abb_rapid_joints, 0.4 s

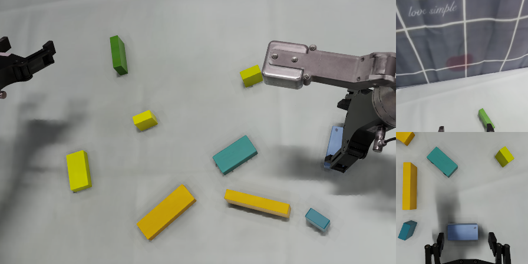R joints 32 59 -48 -102 9 37 62, 381 -201 67, 8 40 -91, 98 -19 0, 71. L joints 6 19 0 -125 -26 60 8, 469 234 162, 82 -11 -56, -13 -99 0, 71. Camera 154 -199 710, 32 27 -91, 10 -96 -25
T_ROB_R: MoveAbsJ [32.4,58.9,-47.6,-101.7,8.8,37.5,61.9], vmax, fine, tool0;
T_ROB_R: g_MoveTo 70.6;
T_ROB_L: MoveAbsJ [6.4,18.7,0.5,-124.9,-26.1,60.4,8.4], vmax, fine, tool0;
T_ROB_L: g_MoveTo 70.6;

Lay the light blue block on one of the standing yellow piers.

T_ROB_R: MoveAbsJ [29.9,57.8,-48.4,-100.1,8.2,35.4,59.2], vmax, fine, tool0;
